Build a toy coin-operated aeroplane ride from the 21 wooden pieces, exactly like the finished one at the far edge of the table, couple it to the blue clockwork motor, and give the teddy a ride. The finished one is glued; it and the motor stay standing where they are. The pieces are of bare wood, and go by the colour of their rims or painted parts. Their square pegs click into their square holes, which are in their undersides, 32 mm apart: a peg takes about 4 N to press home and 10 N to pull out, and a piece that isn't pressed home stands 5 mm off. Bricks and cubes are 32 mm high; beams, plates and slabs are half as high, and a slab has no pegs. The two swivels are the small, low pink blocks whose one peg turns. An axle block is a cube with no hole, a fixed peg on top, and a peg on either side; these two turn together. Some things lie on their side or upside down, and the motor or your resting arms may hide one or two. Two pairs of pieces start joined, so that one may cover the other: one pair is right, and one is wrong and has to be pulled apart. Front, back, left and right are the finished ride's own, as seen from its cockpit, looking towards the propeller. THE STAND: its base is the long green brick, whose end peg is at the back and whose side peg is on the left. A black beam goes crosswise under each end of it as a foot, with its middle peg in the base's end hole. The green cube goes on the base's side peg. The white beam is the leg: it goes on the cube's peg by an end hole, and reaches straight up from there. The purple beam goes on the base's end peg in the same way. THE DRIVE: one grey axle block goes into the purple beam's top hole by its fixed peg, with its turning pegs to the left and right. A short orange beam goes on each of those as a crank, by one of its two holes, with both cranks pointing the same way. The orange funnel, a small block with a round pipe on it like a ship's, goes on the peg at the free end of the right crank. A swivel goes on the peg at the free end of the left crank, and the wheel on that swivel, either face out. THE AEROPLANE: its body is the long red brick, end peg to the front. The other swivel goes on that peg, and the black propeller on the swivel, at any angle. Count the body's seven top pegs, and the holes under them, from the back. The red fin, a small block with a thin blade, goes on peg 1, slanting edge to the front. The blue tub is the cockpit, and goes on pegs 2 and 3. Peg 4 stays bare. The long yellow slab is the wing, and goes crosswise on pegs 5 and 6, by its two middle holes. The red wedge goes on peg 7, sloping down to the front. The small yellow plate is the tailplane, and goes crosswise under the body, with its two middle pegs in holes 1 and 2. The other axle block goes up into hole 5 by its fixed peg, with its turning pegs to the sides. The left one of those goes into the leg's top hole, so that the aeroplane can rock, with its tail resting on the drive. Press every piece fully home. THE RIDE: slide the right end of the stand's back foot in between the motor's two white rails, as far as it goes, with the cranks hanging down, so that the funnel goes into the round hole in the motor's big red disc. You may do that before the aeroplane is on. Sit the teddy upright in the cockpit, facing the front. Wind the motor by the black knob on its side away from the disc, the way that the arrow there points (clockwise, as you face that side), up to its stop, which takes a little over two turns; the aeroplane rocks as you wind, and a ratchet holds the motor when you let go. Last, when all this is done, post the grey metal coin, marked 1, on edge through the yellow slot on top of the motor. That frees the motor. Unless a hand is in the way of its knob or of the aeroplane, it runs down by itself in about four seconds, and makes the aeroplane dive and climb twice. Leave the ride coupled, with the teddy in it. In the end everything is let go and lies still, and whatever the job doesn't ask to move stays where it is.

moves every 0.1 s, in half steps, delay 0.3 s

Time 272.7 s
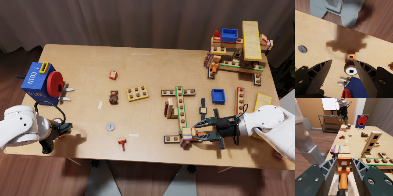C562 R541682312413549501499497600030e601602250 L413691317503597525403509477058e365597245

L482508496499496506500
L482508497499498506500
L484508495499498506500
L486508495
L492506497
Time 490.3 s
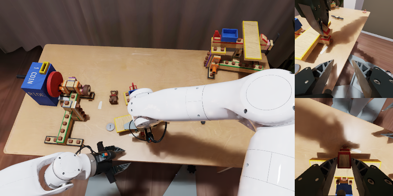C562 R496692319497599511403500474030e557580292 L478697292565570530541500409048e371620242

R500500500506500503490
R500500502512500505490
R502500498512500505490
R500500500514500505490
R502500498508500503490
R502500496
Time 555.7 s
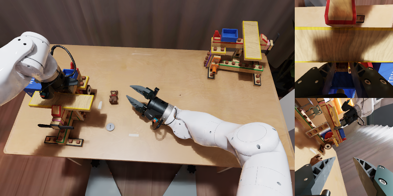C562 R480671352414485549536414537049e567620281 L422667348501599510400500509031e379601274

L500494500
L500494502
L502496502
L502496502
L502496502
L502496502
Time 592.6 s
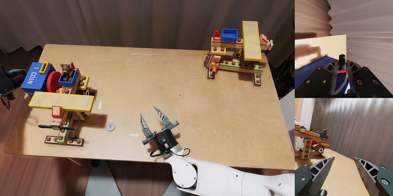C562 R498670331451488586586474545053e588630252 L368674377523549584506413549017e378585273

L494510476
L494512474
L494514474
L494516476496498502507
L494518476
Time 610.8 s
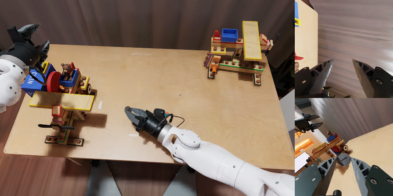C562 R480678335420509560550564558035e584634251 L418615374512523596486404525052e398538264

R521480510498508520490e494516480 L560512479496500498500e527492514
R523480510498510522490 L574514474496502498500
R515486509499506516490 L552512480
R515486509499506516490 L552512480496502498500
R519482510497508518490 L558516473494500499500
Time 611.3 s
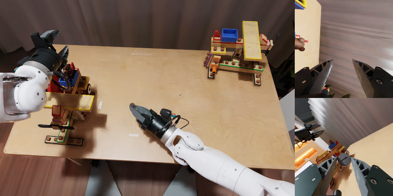C562 R485674337424498565543573554035e584637248 L433618370512525596483405527052e403537268

R521482510498510520490 L571518466494502499500
R515484509499506516490 L552514476
R513488507499504512490 L550520476494504500500
R515486509499506512490 L554528469494504500500
R515486509499506514490 L563530465494504499500
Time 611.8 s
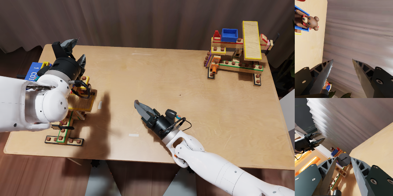C562 R489671338429487569534580550035e583639245 L447621364512528595482406530052e407538271

R510488505501504510490 L544524472494502499500
R506492503 L542526472494504500500
R502494504 L546536468494504500500
R502494504 L555546461494506500500
R502494504 L540534471494504500500
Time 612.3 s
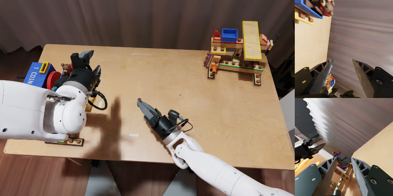C562 R491669339433482572528583547035e582641244 L459627357514533593481408535052e413540277

R502494504 L536536471494506500500
R502496504 L539540467496506500500
R500496502 L543554458492506501500
L534540469492504501500
L532538471494504500500
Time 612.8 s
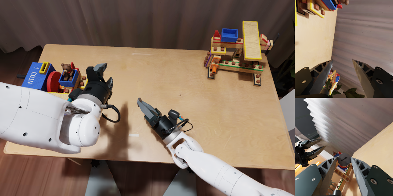C562 R492668339433482572528583548035e582641244 L469635350517536592483409539052e418544283

L539542467496506500500
L545554460492506501500
L532538471494504500500
L532536471494506500500
L536540469494504500500
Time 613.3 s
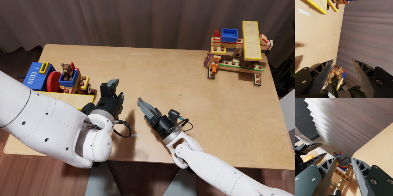C562 R492668339433481572528583548035e582641244 L477646342520541589485411544052e425552291

L536542469494504500500
L532536473496506500500
L519522484
L515518487
L515516489498502498500
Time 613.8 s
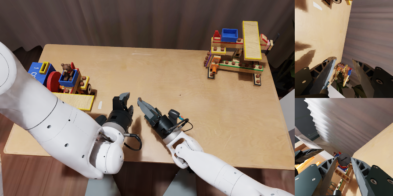C562 R492668339433481572528583548035e582641244 L485656335523545586487414548052e433560296

L517516487
L515512489e524504500
L513510491498502500500e526500500
L511510493
L508508495
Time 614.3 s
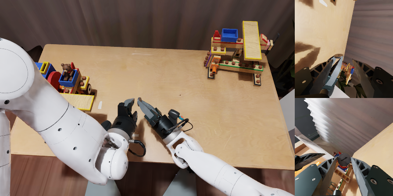C562 R492668339433481572528583548035e582641244 L489661331524546585487414550052e437564298

L507510493
L507508493498500500500
L506504496e514494497
L504500500e512492495
L502496502
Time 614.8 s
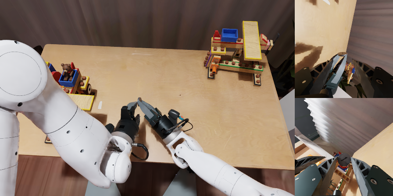C562 R492668339433481572528583548035e582641244 L491663329525547585488415551052e441565298

L500496504
hold
hold
hold
hold
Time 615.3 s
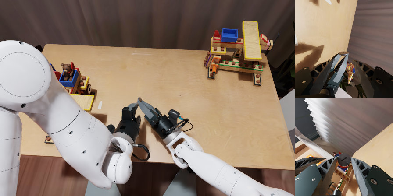C562 R492668339433481572528583548035e582641244 L492663329525548584488415552052e442565298

L502506520
L503512534
L501512536502500502500
L502514526
L504514520
L505512514
L505510512
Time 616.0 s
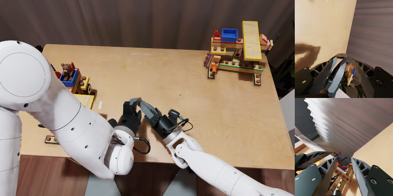C562 R492668339433481572528583548035e582641244 L492665336525547585488415551052e442565298

L502510506e516502499
L502510506e516502499
L505508510
L505506512
L502506506500500500460
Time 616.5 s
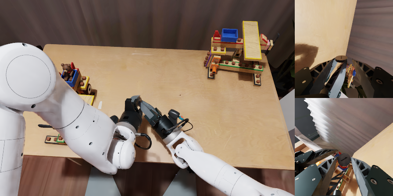C562 R492668339433481572528583548035e582641244 L493667339525547584489415551052e444566298

L500506500500500500460
L500504496500500500461
L500502498500500500473
L500502498500500500473
L500502498500500500473
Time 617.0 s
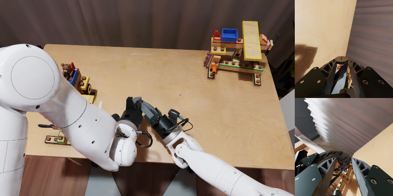C562 R492668339433481572528583548035e582641244 L494668340525547585489415551027e445567298

hold
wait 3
L500502500500500500527
L500502500500500500527
L500500500500500500522
L500498500500500500505
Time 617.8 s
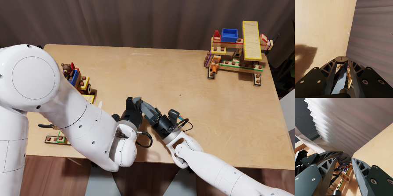C562 R492668339433481572528583548035e582641244 L494668340525547585488414550031e445567299

hold
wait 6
L495492484
L492484471
L491482467
L495488482
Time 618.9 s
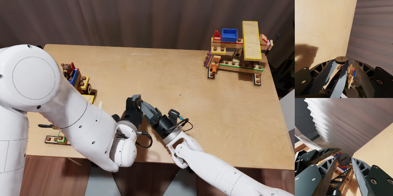C562 R492668339433481572528583548035e582641244 L493668340525547585488415551053e445567298

L495492486
L495490486
L497492484
L497492486e513488493
L497492486e515486493
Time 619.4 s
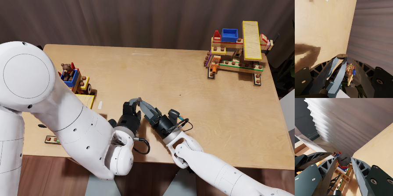C562 R492668339433481572528583548035e582641244 L492665334525547585488415551053e444565298

L497492488
L497492488
L497494490
L500498496
Le512494495
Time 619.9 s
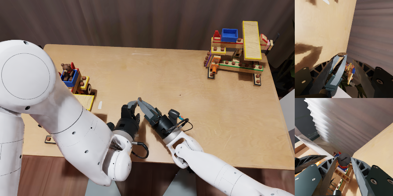C562 R492668339433481572528583548035e582641244 L491663330525547585489415551053e446562297

Le512494495
hold
hold
hold
L501510518
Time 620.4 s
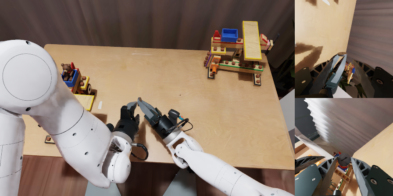C562 R492668339433481572528583548035e582641244 L491662329525547585488415551053e447562296

L503518532
L503520532
L501512516
L503510512
L505512514
L505512516e516504499
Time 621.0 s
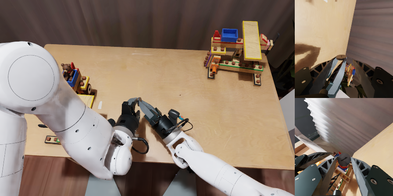C562 R492668339433481572528583548035e582641244 L491665335525547585488414550053e447563297

L507510511e518502497
L505506510
L503506510
L503508510
L505508510
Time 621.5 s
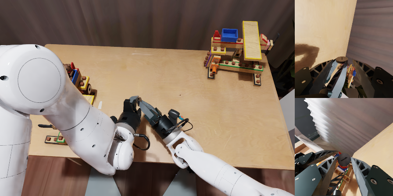C562 R492668339433481572528583548035e582641244 L492667338525547585489415551053e449564297

L504506506
L504504500500500498460
L502504498500500498460
L502502498500500500460
L500500500500500500465
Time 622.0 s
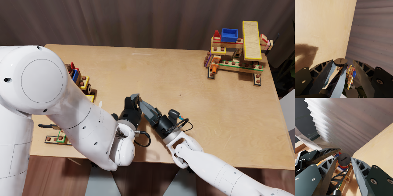C562 R492668339433481572528583548035e582641244 L492668341525547585488414550047e449565297

L500500500500500500465
L502500500500500500465
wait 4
L500500498
L500502498
hold
hold
R500500502500500500515
R500500502500500500515
R500500500500500500513
hold
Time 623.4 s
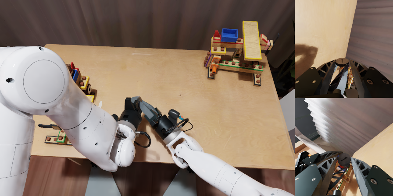C562 R492668339433481572528583548036e582641244 L493669340525547585488415551036e450565297

hold
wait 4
R511502487
R524506476
R535512467
R538516469
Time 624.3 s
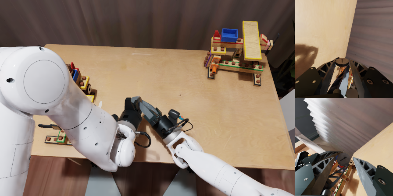C562 R492668339433481572528583548048e582640243 L493669340525547585488414550036e450565297

R534516471
R521510484
R517510489
R517508487
R519510486 Le512496495
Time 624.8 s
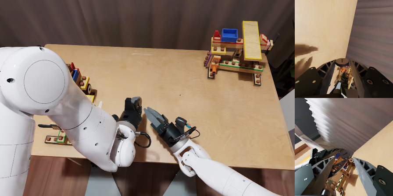C562 R498669332433481571527583548049e586638239 L493669340525547585488415551036e450565297

R517508489 Le512494495
R515506491
R515506491
R513508491
R511508491
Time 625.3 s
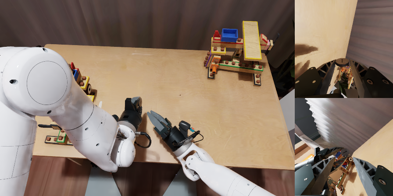C562 R501670328433481571527583548049e588637236 L493669340525547585488415551036e451565297

R508506495
R506504500
R504504502
R504504502
R504502500
